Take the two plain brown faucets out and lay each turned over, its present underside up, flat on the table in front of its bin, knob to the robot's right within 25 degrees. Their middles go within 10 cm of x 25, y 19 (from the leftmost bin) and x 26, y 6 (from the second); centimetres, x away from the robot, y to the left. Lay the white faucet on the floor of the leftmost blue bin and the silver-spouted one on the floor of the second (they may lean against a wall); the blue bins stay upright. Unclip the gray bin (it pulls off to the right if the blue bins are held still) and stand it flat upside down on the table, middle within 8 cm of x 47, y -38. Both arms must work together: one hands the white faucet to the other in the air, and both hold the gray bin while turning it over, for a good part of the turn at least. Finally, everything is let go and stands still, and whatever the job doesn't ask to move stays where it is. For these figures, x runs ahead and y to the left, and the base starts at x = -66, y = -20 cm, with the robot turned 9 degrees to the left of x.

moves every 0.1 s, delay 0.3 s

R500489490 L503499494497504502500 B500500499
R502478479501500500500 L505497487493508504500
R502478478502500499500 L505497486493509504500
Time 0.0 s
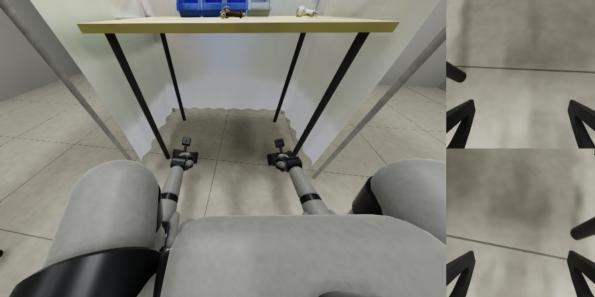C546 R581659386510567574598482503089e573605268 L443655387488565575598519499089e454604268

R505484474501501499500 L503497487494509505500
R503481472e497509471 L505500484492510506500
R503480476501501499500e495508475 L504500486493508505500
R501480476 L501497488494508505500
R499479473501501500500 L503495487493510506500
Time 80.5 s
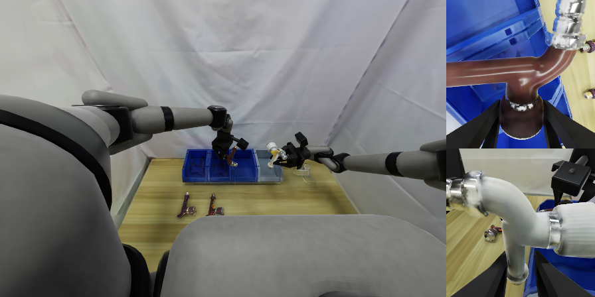C547 R547610338402511483483503598026e604548283 L496625356492598484462482409039e443539303

R489494499495501506490e503506496 L497498505501499507490
R489495499496501506490e503508496 L498498505501499506490
R492497498496501505490 L498497505501499506490e516489504
R495499498495502504490 L497497506501498507490e518488504
R496497499497502503490 L501495506502499504490
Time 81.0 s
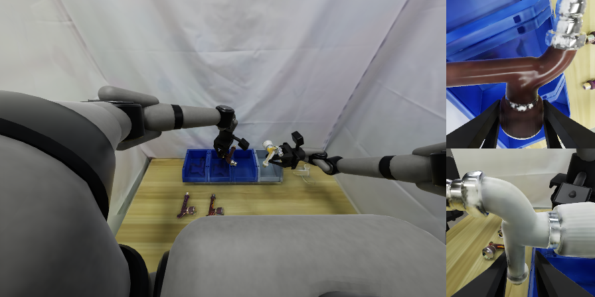C547 R541608339401500484485508598026e604550283 L495625358482597485466480408039e448539306

R497497499 L503496503
R500498499 L500498501
R500498499 L499498501
R500498499 L500498501
R500498499 L500499501
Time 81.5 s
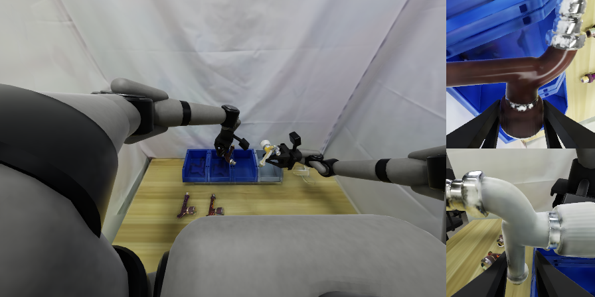C547 R539608339401495487486511598026e604552283 L494625360475596486470478407039e453536307

L500499501
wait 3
L491503502500500499490
L481507504
L480513503500499498490
L484519501
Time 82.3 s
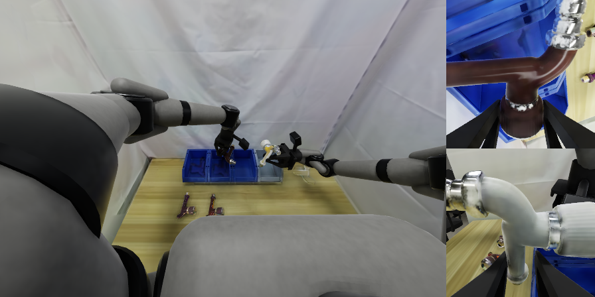C547 R539608338401495487486511598026e605552283 L494624360475596486469479407039e453536307

L493524499
L498525499
L500526498
L504526497
L504526498
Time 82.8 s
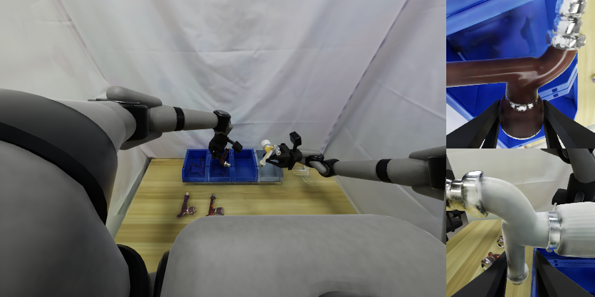C547 R539608338401495487486511598026e605552283 L487632361476596487470480407039e450540306

L502524498
L502520498
L503511498
L503509498
L502509500
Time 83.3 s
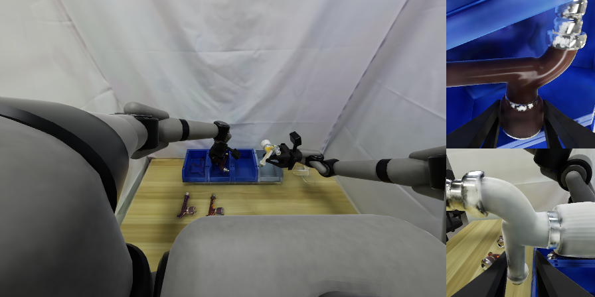C547 R539608338401495487486511598026e605552283 L486644361476596487470480407039e452547307

L502511499
L503509499
L503508499
L503508500
L502508499
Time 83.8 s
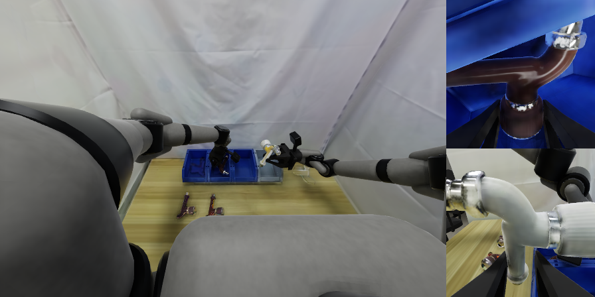C547 R539608338401495487486511598026e605552283 L486648361476596487470479407039e454550307

L503505499
L503502500
L502501500
L502501500
L502501499
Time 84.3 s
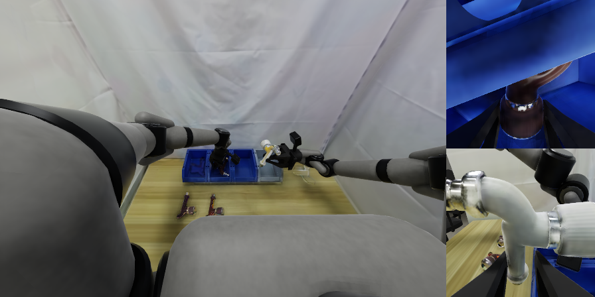C547 R539608338401495487486511598026e605552283 L487651361476596487470479407039e455552307

L502501499
hold
hold
hold
hold
hold
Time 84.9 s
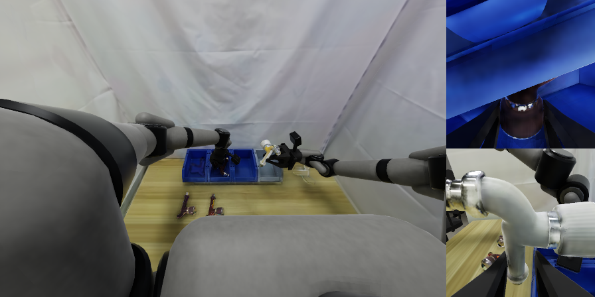C547 R539608338401495487486511598026e605552283 L487652361476596486469479407039e455553307

L500499500500500500514
L500499500500500500509
L500499500500500500508
hold
hold
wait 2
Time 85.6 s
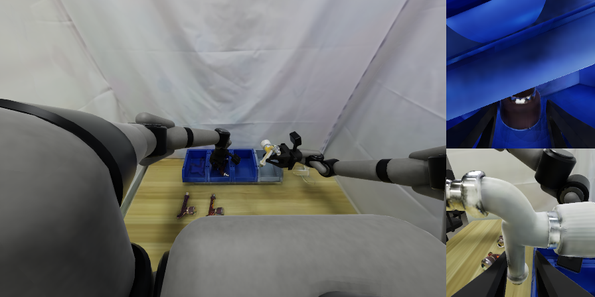C547 R539608338401495487486511598026e605552283 L487652361477596486469479407047e455552307

hold
L500489500
L500478500
L500466500
L495461500
L493453498
L496446497499499500500
L503454496504503494500
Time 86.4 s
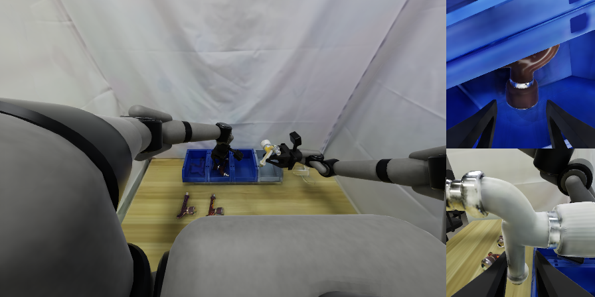C547 R539608338401495487486511598026e605552283 L490643362478597488468481407047e453547307

L507468495507505489500
L509482494508507486500
L509489493509507485500
L511490493509507485500
L511492492508507485500
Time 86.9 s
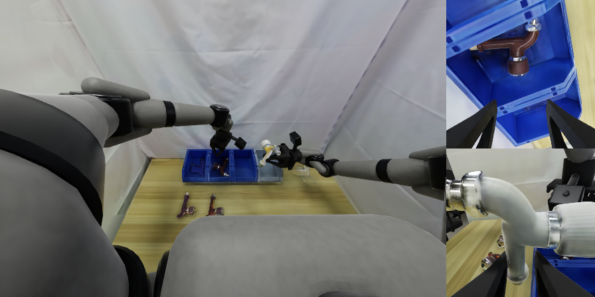C547 R539608338401495487486511598026e605552283 L493623360488599496460492409047e443535303

L511492492508507485500
L511491492508507485500
L512491492508507485500
L512491493508507485500
L512492493508507485500
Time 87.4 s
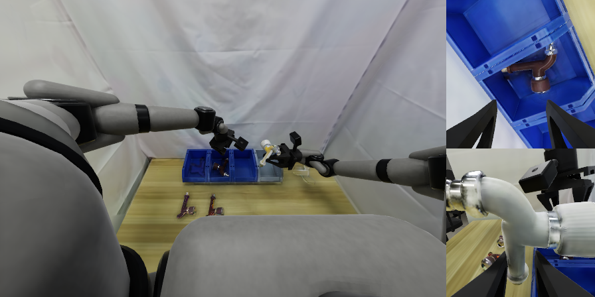C547 R539608338401495487486511598026e605552283 L500618358516598514448520417047e432533295

L511492494509507486500
L512491493509508486500
L512491493509508485500
L512491494509508485500
L512492493509507486500
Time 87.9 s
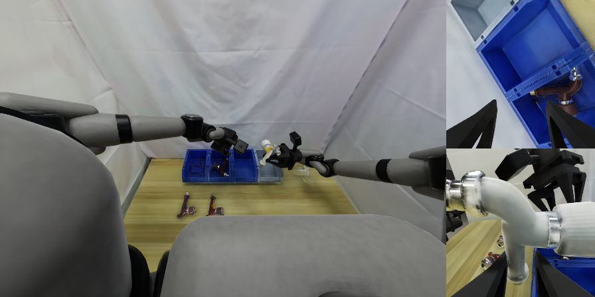C547 R539608338401495487486511598026e605552283 L509613355544586525446548430047e425535289

L513491493509507485500
L514490492509508485500
L513492493509508486500
L512492494509508486500
L512492495508508485500
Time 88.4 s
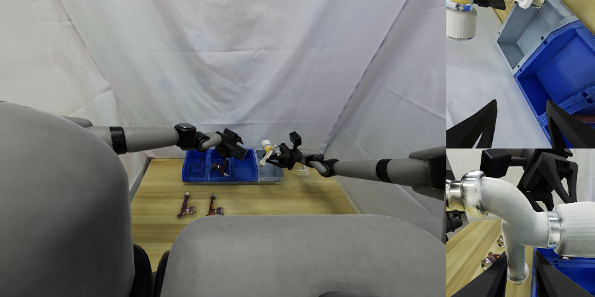C547 R539608338401495487486511598026e605552283 L517607351570565529454573449047e421539286

L514492494508508485500
L516491492509508485500
L516491492509508485500
L515492493508508486500e505531501
L516491493508508485500e506536500
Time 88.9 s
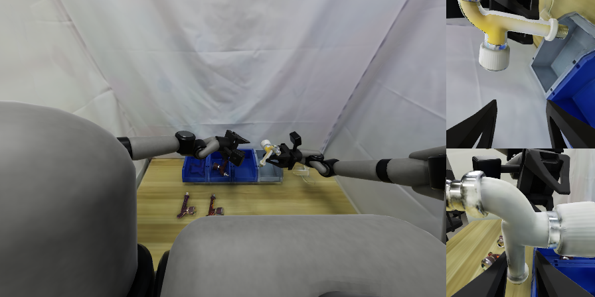C547 R539608338401495487486511598026e605552283 L523602349588538527470590470047e422547287

L510498493504505491500
L504504494500502498500
L500501499
hold
hold
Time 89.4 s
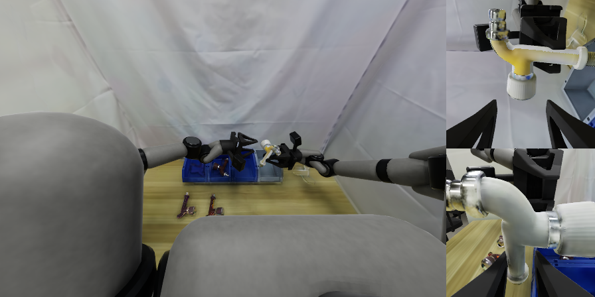C547 R539608338401495487486511598026e605552283 L530598346597515519488598485047e424559288

L510502503501500500513
L518502506503500500513
L521502506503500500508
L518502504e509524500
L509503504e504523495
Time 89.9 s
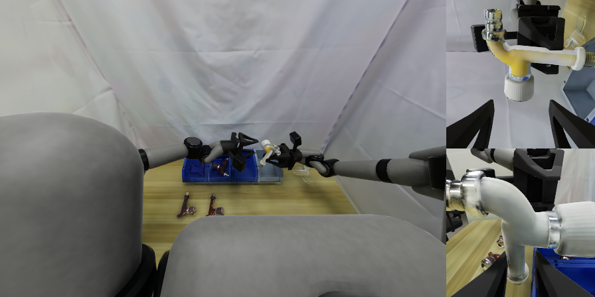C547 R539608338401495487486511598026e605552283 L532599346597515519487598486055e425560288

L508506498
L511505496
L510502500
L508503500e505512498
L507505501e505514497
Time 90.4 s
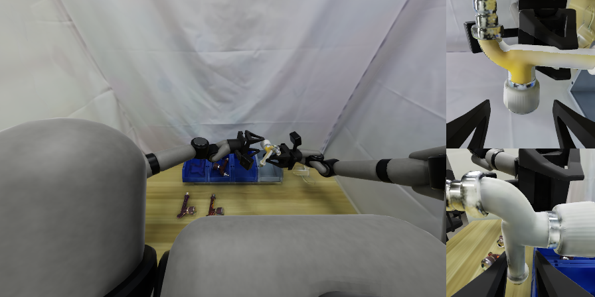C547 R539608338401495487486511598026e605552283 L538599349597514520488599488059e429568289

L508505500
L509501498
L505501499
L502503499
L501503499
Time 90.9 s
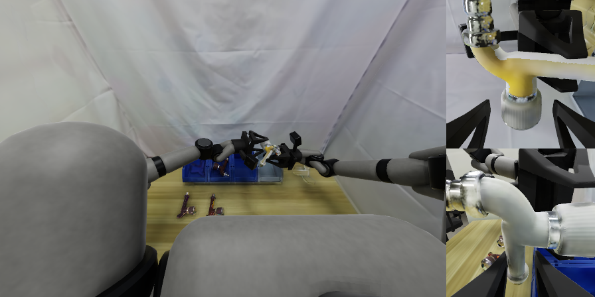C547 R539608338401495487486511598026e605552283 L542599350597514520488599488059e431572289

L501503499
L500503500
L500503499
L500502499
hold
hold
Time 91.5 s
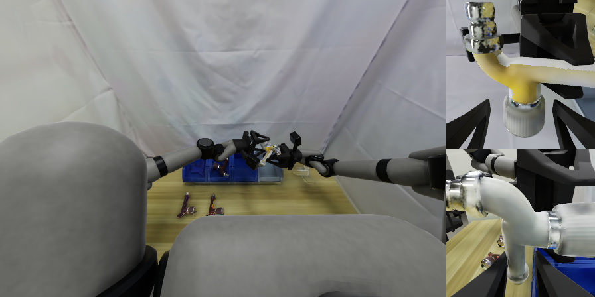C547 R539608338401495487486511598026e605552283 L543599349597514520488599488059e432572289

L500499500501500500460
L500500500501500500460
L500499500500500499460
L500499500500500499463
L500499500500499499463
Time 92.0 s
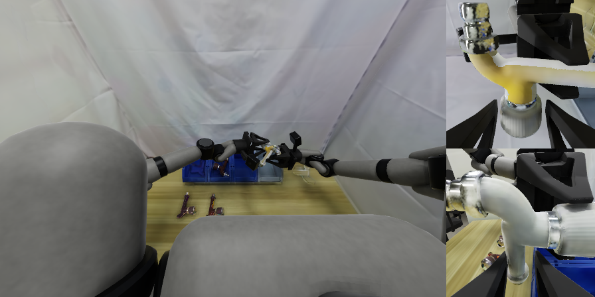C547 R539608338401495487486512598026e605552283 L543600349597515520487598488041e432572289

L500499500500500500463
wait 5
R500499500500500500514
R500499500500500500511
R500499500500500501510
hold
hold
